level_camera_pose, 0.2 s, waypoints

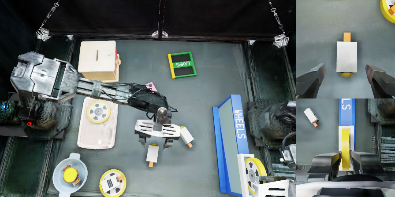R 303 546 -21, -1 94 34, 100 3 -4, 13. L 18 714 83, -6 91 -41, -99 0 15, 61. Camera 784, -1 93 36, 100 1 0
R576637245499594534600503496013 L505679271494591459401500515061

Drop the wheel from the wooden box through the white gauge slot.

R576638245498594533600504496000
